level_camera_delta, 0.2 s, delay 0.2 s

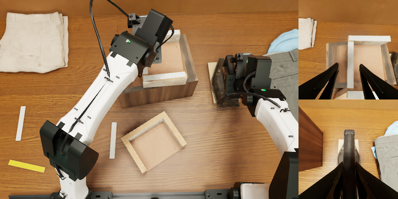R 281 789 369, -3 79 62, 100 0 5, 26. L -27 668 406, -5 83 56, 100 1 8, 50. Camera 907, -1 94 35, 100 1 0

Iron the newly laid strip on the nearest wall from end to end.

R500503498496500500528 L503529504500499500501
